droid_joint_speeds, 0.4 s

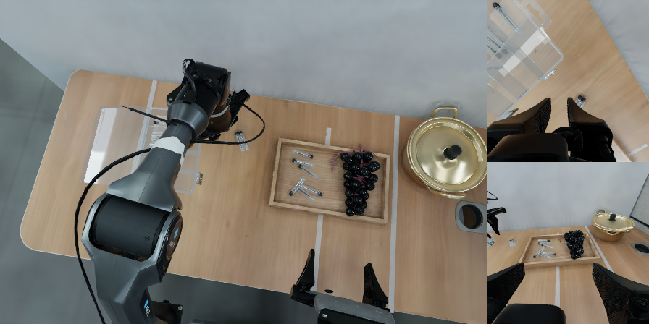R joints 1 8 0 -11 21 14, 180 -163 131, 92 -3 -39, -6 -100 -5, 99. L joints -8 120 -92 0 66 -59, 418 111 62, 3 -1 -100, 79 -61 3, 25. Camera 165 8 750, 27 5 -96, 18 -98 0

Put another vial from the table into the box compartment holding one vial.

[0.00, 0.00, 0.00, 0.00, 0.00, 0.00, 0.00, -0.17, 0.04, -0.05, 0.00, 0.01, 0.18, 0.74]
